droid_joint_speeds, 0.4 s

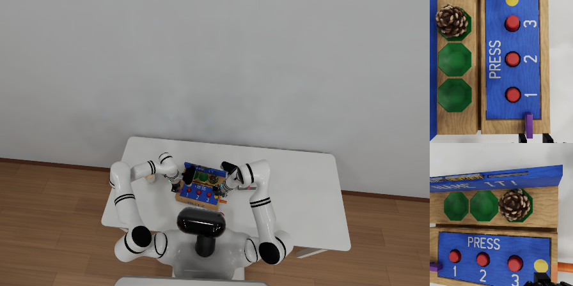R joints 115 91 -44 89 60 20 -26, 320 -35 126, 7 30 -95, -20 -93 -31, 0. L joints -70 -75 155 80 88 66 -132, 345 184 128, 0 0 -100, -98 22 0, 25. Camera -112 -28 1396, 51 1 -86, 4 -100 1

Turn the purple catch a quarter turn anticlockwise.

[0.00, 0.00, 0.00, 0.00, 0.00, 0.00, 0.00, 1.00, 0.07, -0.13, 0.06, -0.10, 0.10, -0.10, -0.01, 0.59]
